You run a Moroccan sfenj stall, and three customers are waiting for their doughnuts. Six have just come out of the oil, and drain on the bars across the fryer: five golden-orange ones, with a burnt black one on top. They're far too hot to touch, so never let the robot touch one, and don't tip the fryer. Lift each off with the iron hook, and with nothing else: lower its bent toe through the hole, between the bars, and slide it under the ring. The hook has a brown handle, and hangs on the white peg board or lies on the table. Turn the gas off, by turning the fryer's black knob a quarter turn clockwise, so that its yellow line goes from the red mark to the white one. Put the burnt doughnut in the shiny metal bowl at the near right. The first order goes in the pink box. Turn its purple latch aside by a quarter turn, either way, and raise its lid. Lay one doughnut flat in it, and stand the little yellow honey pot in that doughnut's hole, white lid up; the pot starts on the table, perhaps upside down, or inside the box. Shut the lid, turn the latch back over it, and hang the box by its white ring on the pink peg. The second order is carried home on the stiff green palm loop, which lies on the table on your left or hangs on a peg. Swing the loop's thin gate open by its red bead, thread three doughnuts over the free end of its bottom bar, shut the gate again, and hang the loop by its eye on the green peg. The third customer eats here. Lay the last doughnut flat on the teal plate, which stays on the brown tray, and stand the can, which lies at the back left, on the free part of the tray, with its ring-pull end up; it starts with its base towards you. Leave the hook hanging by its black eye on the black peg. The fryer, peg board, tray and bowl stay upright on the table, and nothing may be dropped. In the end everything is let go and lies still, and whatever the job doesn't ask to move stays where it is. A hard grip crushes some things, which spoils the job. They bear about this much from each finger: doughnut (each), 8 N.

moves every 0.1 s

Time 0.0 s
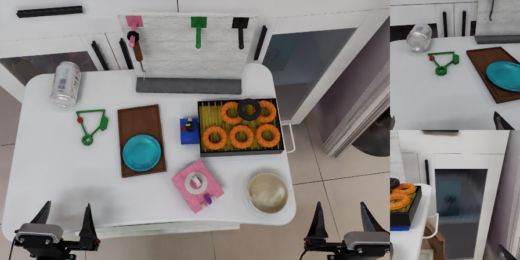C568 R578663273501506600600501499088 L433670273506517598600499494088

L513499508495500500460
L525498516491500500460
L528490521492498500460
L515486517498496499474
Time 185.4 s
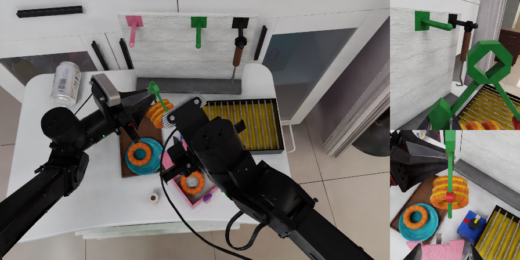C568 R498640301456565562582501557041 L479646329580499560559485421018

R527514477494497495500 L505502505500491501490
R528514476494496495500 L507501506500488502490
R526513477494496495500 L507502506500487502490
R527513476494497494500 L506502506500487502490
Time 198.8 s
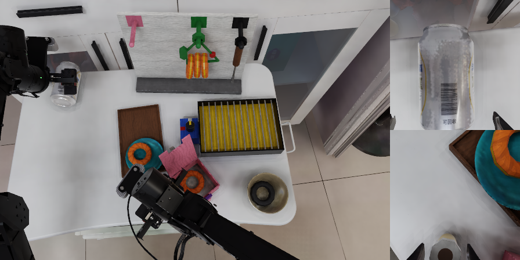C568 R476686278461588526556501583034 L411673349500591542600500499086

R501500499500500500486
R501500499500500500486
R501501499500500499486
R501501499500500499486
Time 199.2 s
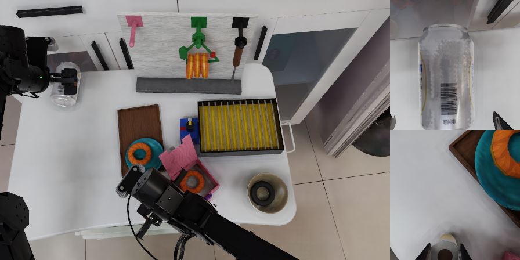C568 R476686278460588526556501583024 L411673349500591542600500499086

R501501499500500500493
R501500499500500500493
R501500499500500500493
hold
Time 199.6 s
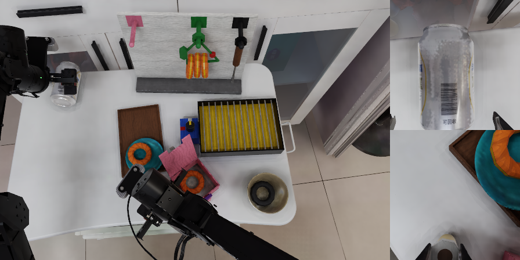C568 R476686278460588527556500583024 L411673349500591542600500499086

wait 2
R505481501500503499490
R509460503500507499490
R521450511501513501490
R531453516501517502490
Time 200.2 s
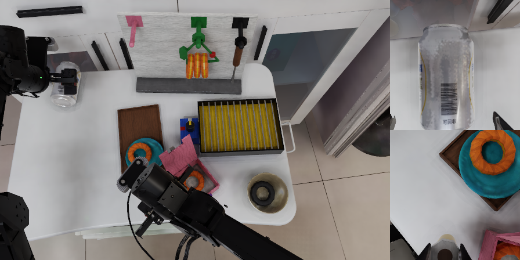C568 R481673280463588530564500577024 L411673349500591542600500499086

R538472519500517500490
R535485518500515500490
R529492515500512500490
R518495510500508500490
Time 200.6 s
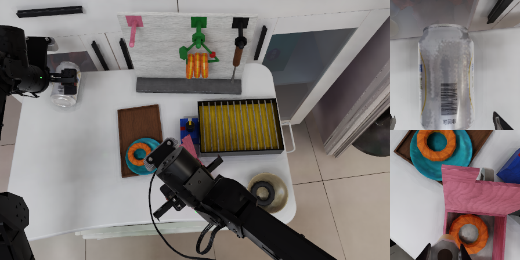C568 R493668285470589535575500566024 L411673349500591542600500499086

R512502508501506501490
R509507506501505501490
R507508507501505501490
R505504508502504502490
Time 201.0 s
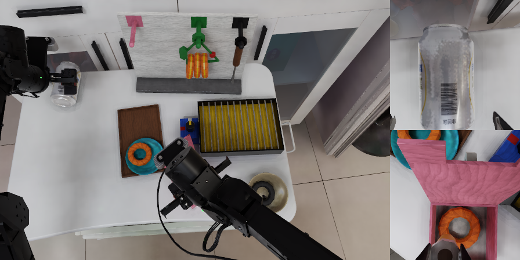C568 R498671286473589536579500561024 L411673349500591542600500499086

R504502508502503502490
R503501508502503502490
R503502507502503502490
R503502506502503502490
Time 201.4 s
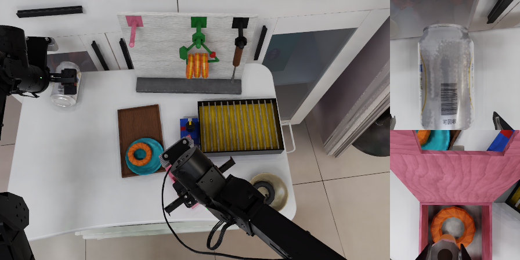C568 R499673287473589536581500559025 L411673349500591542600500499086

R503501506502503501490
R501499506502503501490
R500497506502502502490
R499497505
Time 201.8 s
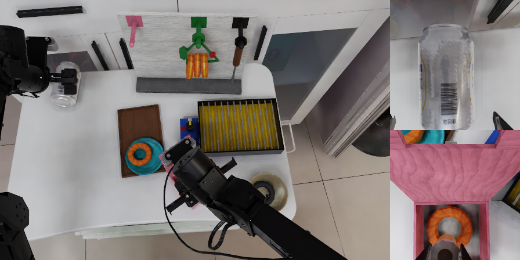C568 R500675288474589537582500558025 L411673349500591542600500499086

R499496504
R498496504
R498496504
R499497503
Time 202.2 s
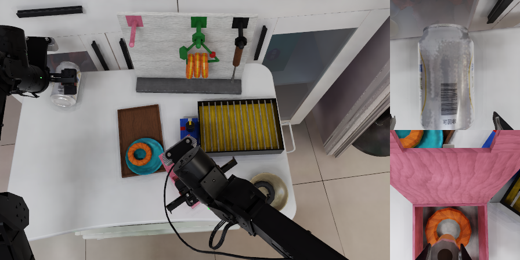C568 R500674288473589538582500557025 L411673349500591542600500499086

R499497502
R499498501
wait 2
R499504501
R499510501
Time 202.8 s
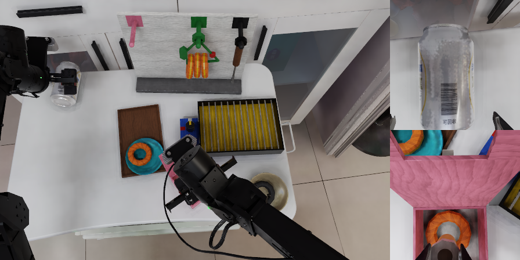C568 R500674289472588539582500557025 L411673349500591542600500499086

R499515501
R500517501
R500517501
R500516500
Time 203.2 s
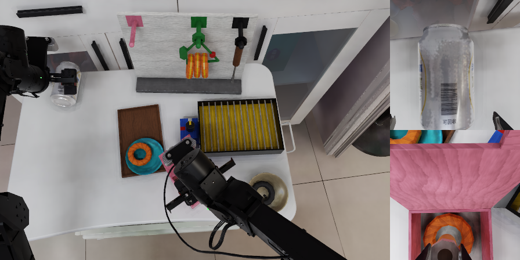C568 R499678289472588539582501557025 L411673349500591542600500499086

R500515500
R501514500
R501512500
R501512499
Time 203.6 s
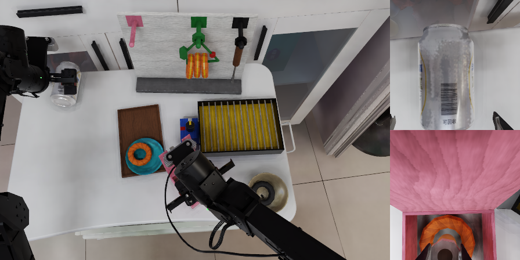C568 R500681290472587540582501557025 L411673349500591542600500499086

R501512499
R501511499
R501508499
R501506499
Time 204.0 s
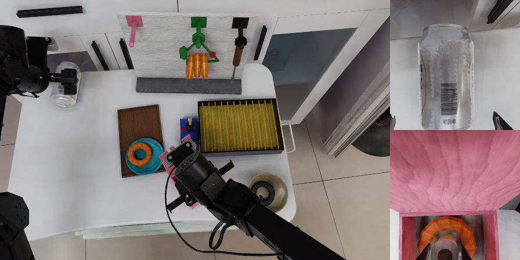C568 R499683290472587540582501557025 L411673349500591542600500499086

R501506498
R501506498
R501505499
R500503499
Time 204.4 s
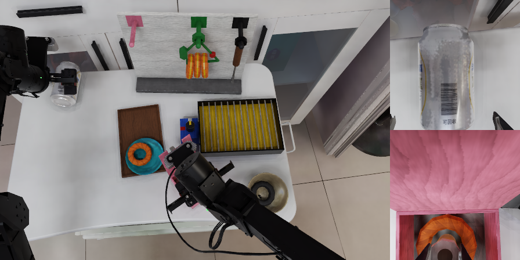C568 R500684289473588539582500557025 L411673349500591542600500499086

hold
hold
hold
R500500500499500500514
R500500500499500500509
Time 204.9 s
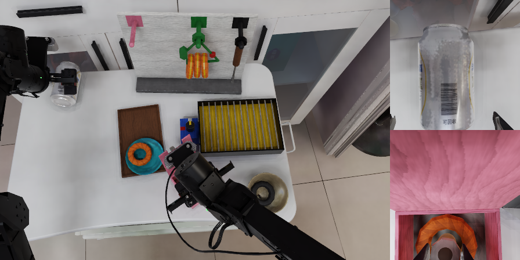C568 R500684289473588539582501557031 L411673349500591542600500499086

R500500500499500500505
hold
hold
hold
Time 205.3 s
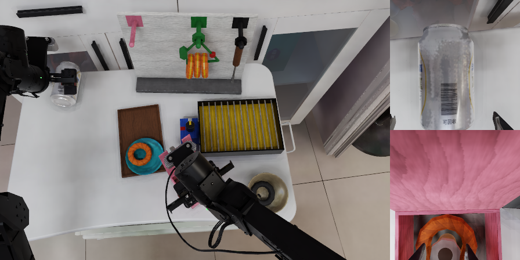C568 R500684289473588538582501557034 L411673349500591542600500499086

R500493499
R500486499
R501465499
R501447499
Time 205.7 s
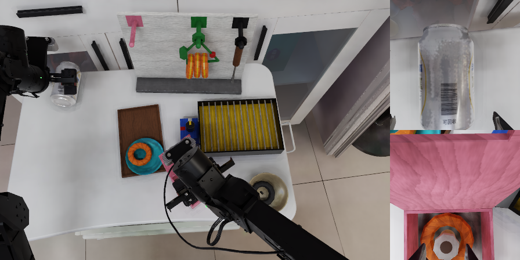C568 R499676290473589538582501557034 L411673349500591542600500499086

R501460498
R503486496
R503503496
R501502498
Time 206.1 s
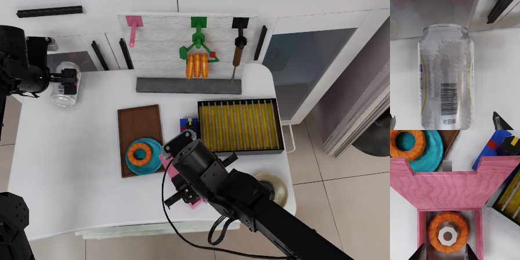C568 R500669290473588538582501557034 L411673349500591542600500499086

hold
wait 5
R500496500502493498500
R499492501503486495500
R499488502504481493500
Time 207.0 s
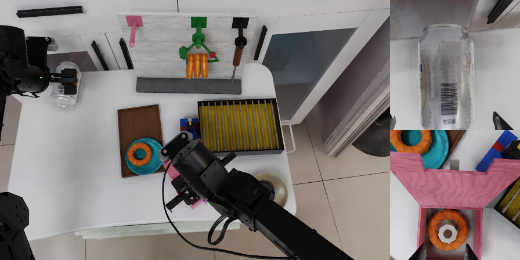C568 R500668289473589537578498562034 L411673349500591542600500499086

R499487503505480492500
R500490502505480491500
R499490502504480491500
R498489502504479492500
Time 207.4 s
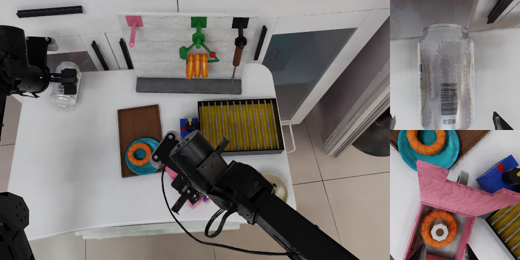C568 R499663290472589535558486581034 L411673349500591542600500499086

R499489502504479492500
R499490503504479492500
R498491504504479492500
R497491504504479492500
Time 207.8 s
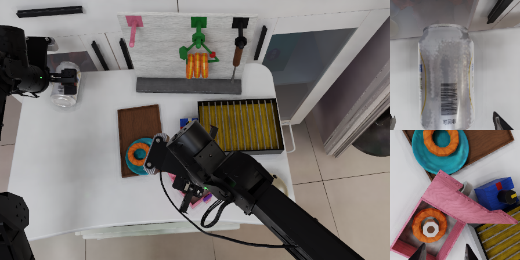C568 R498659292472590533534477591034 L411673349500591542600500499086

R498491504504480491500
R498491504504480491500
R498492505504479491500
R498493505504479492500
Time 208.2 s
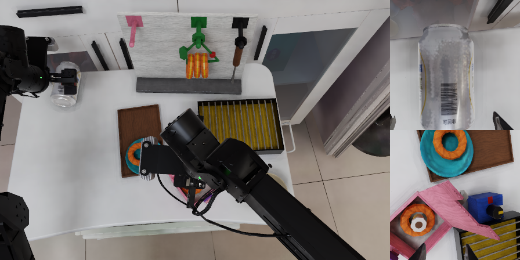C568 R497656294474591531508470595034 L411673349500591542600500499086

R497493505504479492500
R497493505503479492500
R497493505503479491500
R497496505503479491500
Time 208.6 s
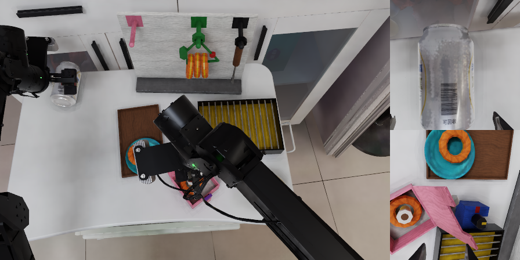C568 R495653297475592529485466593034 L411673349500591542600500499086

R497498506504480491500
R498502505503481492500
R499505504503483493500
R500506502502486494500
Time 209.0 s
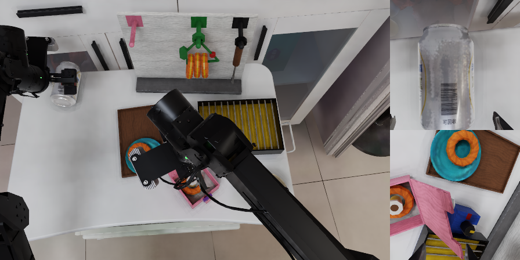C568 R493654299477593528461465585034 L411673349500591542600500499086

R500506502503487495500
R500506502503486494500
R499505503503486495500
R500502502502491497500
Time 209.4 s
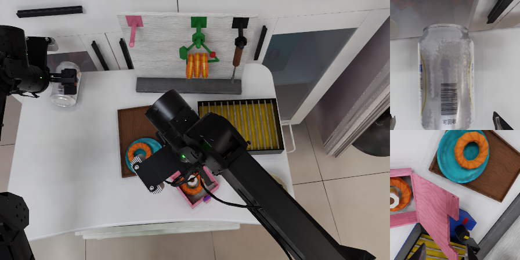C568 R493656300479594527446466577034 L411673349500591542600500499086

R501501501501496499500
hold
hold
R500497501
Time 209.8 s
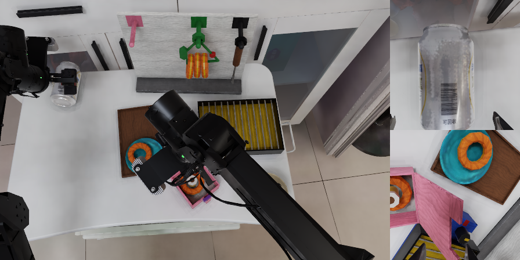C568 R493657300479594526443467575034 L411673349500591542600500499086

R500497501
R500497500
R500497500
R500498500
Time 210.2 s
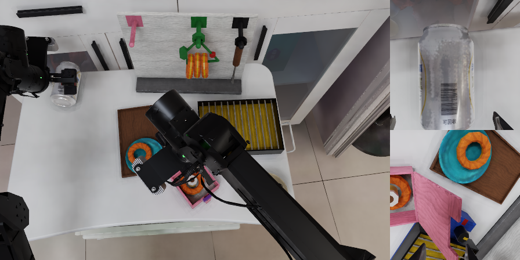C568 R493657300479594527443466575034 L411673349500591542600500499086

hold
hold
R498507501
R497515503
R496520505
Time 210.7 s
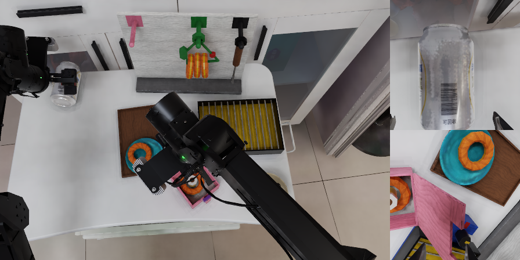C568 R493660301479594526443466575034 L411673349500591542600500499086

R495520505
R503511495
R511503484
R513496481
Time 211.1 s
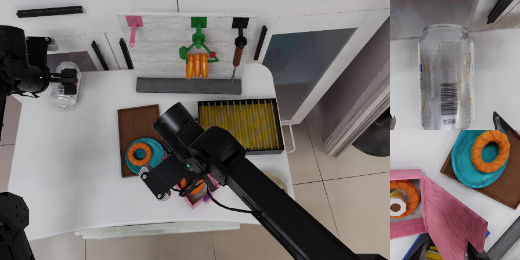C568 R496664297479594526443466575034 L411673349500591542600500499086

R511497482
R512502483
R512504482
R512506482499501498500
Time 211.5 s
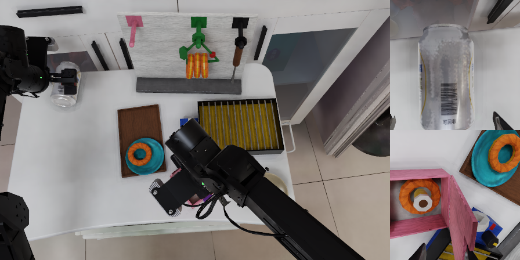C568 R501664291478594527442466574034 L411673349500591542600500499086

R512508483498501498500
R512511484495501496500
R512512484492500494500
R512516483490500492500
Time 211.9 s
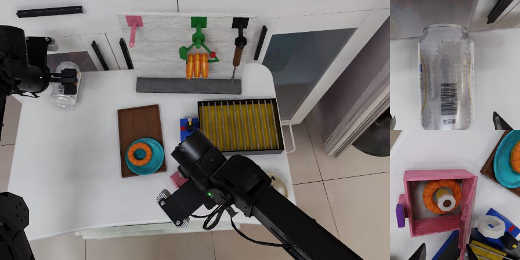C568 R505666285483596522441472576034 L411673349500591542600500499086

R512519482488500491500
R510522485488501491500
R509522487489501492500
R506515491493501495500
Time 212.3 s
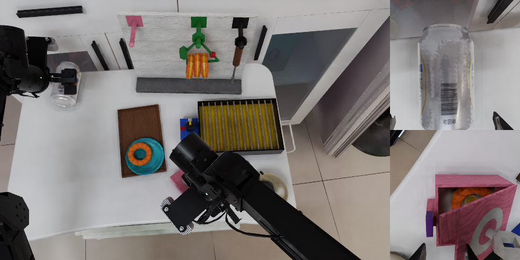C568 R508672281491599511439486578034 L411673349500591542600500499086

R505514493493501495500
R504516494493501494500
R505517493492500494500
R504512495494500496500
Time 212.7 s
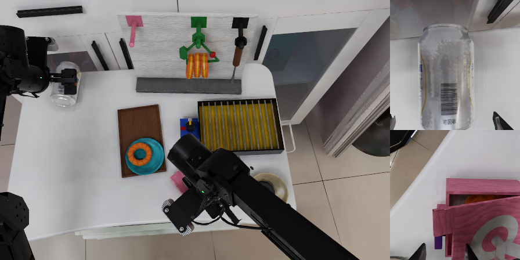C568 R509676279496600504438494579034 L411673349500591542600500499086

R503510496495500497500
R502511496496500497500
R502512496496500497500
R502509497497500497500
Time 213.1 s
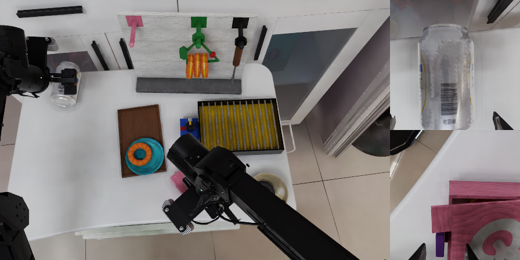C568 R509678279498600502439497579034 L411673349500591542600500499086

R502510497498500498500
R502510497
R502508497
R501505498
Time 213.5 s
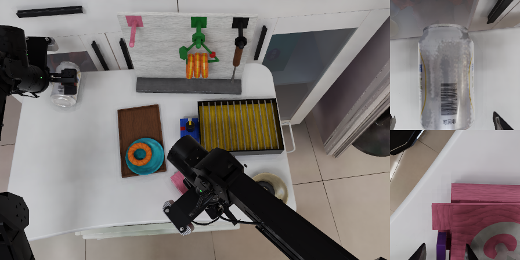C568 R510680279499600501439498579034 L411673349500591542600500499086

R501504498
R502503498
R502503497
R502503497
R501503498
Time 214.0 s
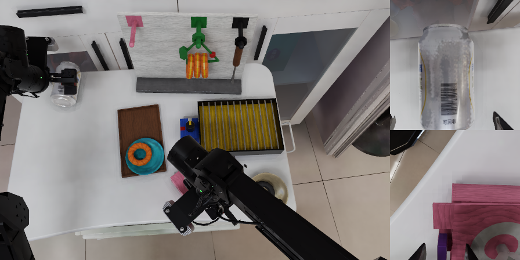C568 R510681279499600501439499579034 L411673349500591542600500499086

R501502498
R501502498
R501502499
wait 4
R500498500
R501497500
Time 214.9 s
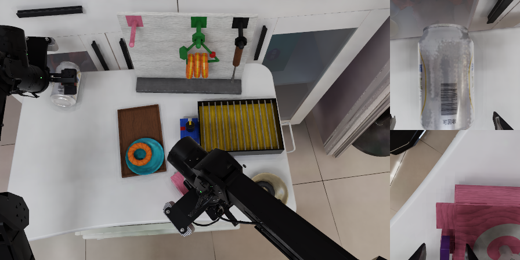C568 R510681278500600500438500579034 L411673349500591542600500499086

R501497500
R500497501
R499497501500500501467
R499497501500500501467
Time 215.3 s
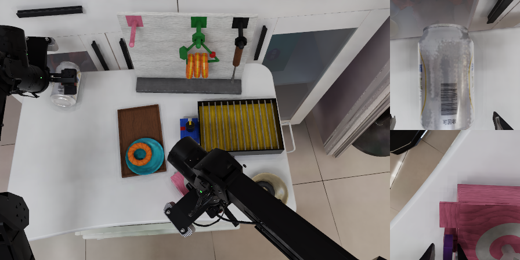C568 R510681278500600499438500579013 L411673349500591542600500499086

R499497501500500501482
R499498501500500500495
R499498501500500500495
R499499501501500501495
